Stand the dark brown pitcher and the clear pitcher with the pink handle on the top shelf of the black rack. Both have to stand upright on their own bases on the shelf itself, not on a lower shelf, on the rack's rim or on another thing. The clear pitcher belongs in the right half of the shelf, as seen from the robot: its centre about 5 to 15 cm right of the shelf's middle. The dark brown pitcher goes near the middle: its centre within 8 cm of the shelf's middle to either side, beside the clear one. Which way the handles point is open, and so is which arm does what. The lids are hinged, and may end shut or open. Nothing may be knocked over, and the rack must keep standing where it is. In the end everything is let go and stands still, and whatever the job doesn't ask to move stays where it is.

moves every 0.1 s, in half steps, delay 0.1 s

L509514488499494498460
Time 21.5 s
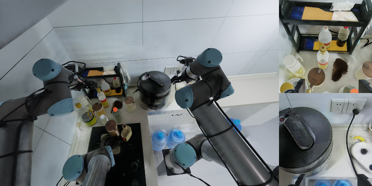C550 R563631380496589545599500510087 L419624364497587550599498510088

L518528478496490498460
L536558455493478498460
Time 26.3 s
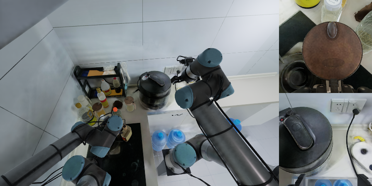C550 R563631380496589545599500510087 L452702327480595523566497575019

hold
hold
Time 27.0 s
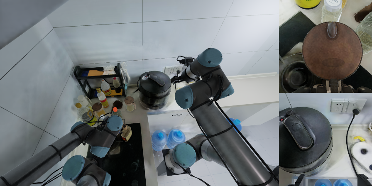C550 R563631380496589545599500510087 L451700327480595523566497575019

L513462500
L511470501
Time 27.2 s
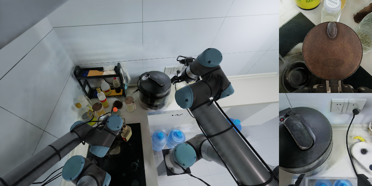C550 R563631380496589545599500510087 L452698327480595523566497575019

L508478501
L506486501
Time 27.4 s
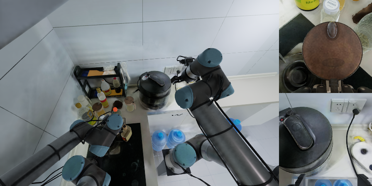C550 R563631380496589545599500510087 L453697327480595522566497575019

L503492500
L501496502
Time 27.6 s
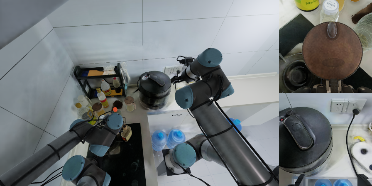C550 R563631380496589545599500510087 L453696327480595522566497575019

hold
hold
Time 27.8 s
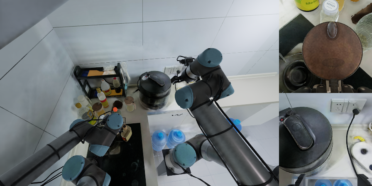C550 R563631380496589545599500510087 L453696327480595522566496575019

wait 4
L500484500
L500470500
L500446503
L496426505
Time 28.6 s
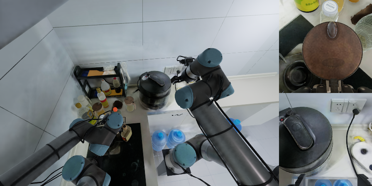C550 R563631380496589545599500510087 L453694327480595522566497575019

L493390513500504500490
L486360521
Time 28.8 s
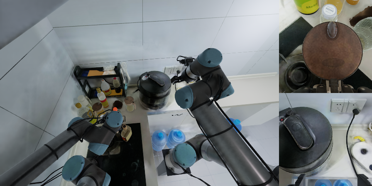C550 R563631380496589545599500510087 L453690327480595522566497575019

L474340535500506500490
L464328545498508501490
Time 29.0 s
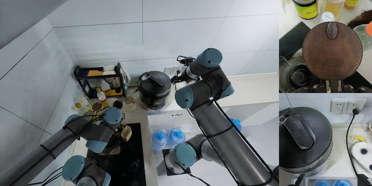C550 R563631380496589545599500510087 L452680329480595523567497574019

L445330563498508501490
L430334580498510501490
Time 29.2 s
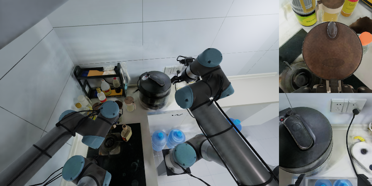C550 R563631380496589545599500510087 L450670332480595523569497573019

L412348602498512501490
L398360620500512500490
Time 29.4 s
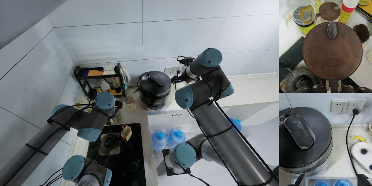C550 R563631380496589545599500510087 L446660337480595523570498571019

L390374639500514500490
L386384653498516501490
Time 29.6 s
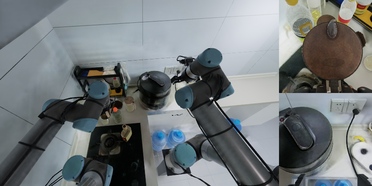C550 R563631380496589545599500510087 L441654343480595523571498570019

L391392663498518501490
L398396671500520503490
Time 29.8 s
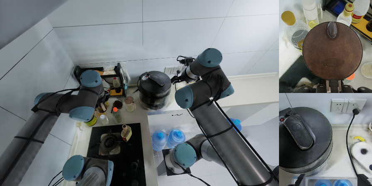C550 R563631380496589545599500510087 L433645354481595523574498567019

L411398681500522503490
L420396687500522503490
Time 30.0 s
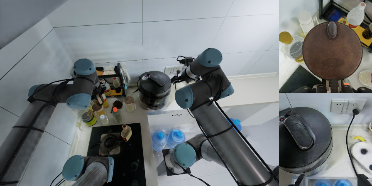C550 R563631380496589545599500510087 L428640362482595524576499565019

L432398693498522501490
L439400695498522501490
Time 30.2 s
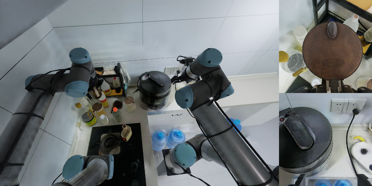C550 R563631380496589545599500510087 L423632376482595525580499560019

L444408701498522501490
L446412704498520501490
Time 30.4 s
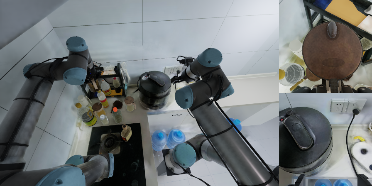C550 R563631380496589545599500510087 L419626388483595525583500556019

L448426700498516501490
L449440695498514501490
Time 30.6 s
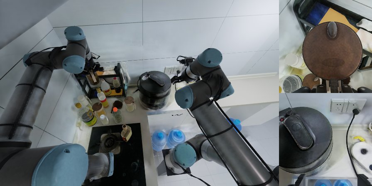C550 R563631380496589545599500510087 L416621400484595525585500553019

L454458675500510500490
L459474659500506500490
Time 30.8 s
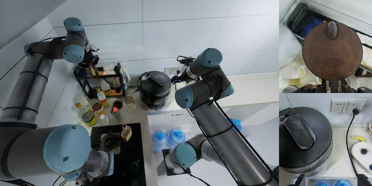C550 R563631380496589545599500510087 L413617412484595525586501551019

L468488629
L477496604
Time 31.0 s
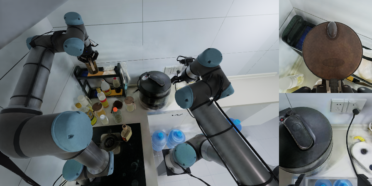C550 R563631380496589545599500510087 L411616421485595526587501550019

L486500569
L490502543
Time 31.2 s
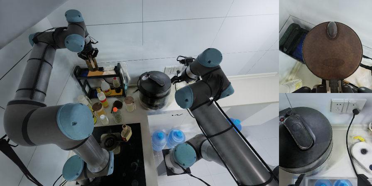C550 R563631380496589545599500510087 L409616427485595526587501549019

L496502524
L497500512
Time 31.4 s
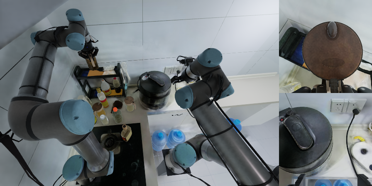C550 R563631380496589545599500510087 L409616429485595526587501549019

L499500506
hold
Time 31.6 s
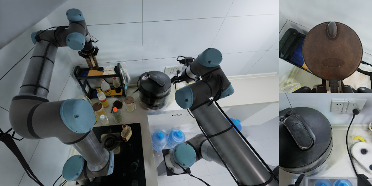C550 R563631380496589545599500510087 L409616430485595526587501549019

hold
hold
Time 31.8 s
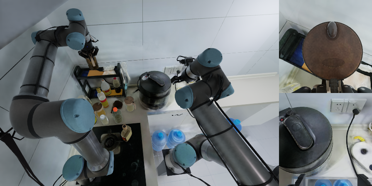C550 R563631380496589545599500510087 L409616430485595526587501549019

hold
L500512500
L500524500497500500490
L500542500
L500558497495500496490
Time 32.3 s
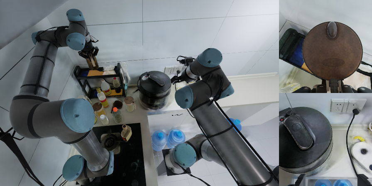C550 R563631380496589545599500510087 L409618430485596525587501549019

L500564497
L500566497
